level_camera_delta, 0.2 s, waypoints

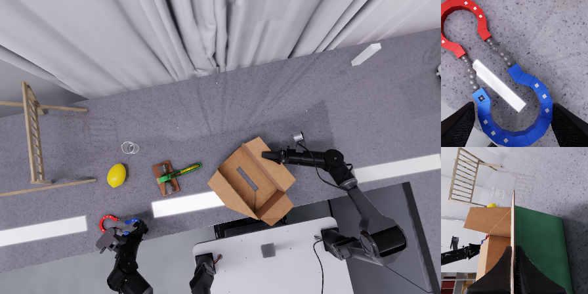R 166 752 32, -96 26 10, 27 93 25, 3. L -334 806 -259, -25 94 22, 63 -1 77, 76. Camera 867, 0 100 8, 100 0 0

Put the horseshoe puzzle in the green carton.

R497506493498496501497 L473438500505500510489
